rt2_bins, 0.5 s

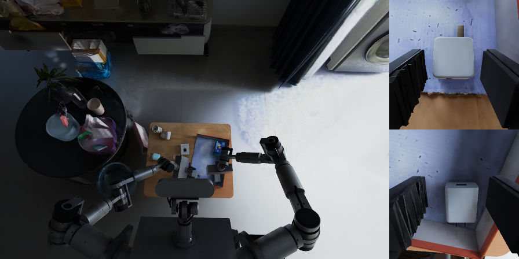R 324 -175 65, 2 2 -100, 8 -100 -2, 52. L 322 -23 37, -7 -57 -82, -99 13 -1, 47. Camera 63 -20 1529, 35 -1 -94, 2 -100 1

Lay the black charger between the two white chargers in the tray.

0 128 128 128 128 128 128 78 135 134 151 127 128 128 108
